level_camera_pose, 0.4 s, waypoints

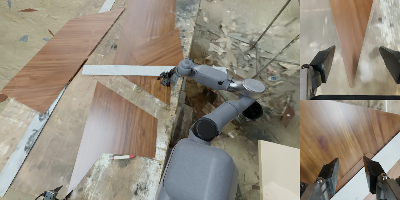R 71 1004 635, -47 85 23, -76 -52 38, 38. L -460 1000 -68, 19 82 53, 94 0 -34, 66. Camera 1083, 0 90 43, 100 0 0
R518751409453585523424448538038 L385750233519582553594500466066

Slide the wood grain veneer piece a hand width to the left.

R517750409453585523424447538040
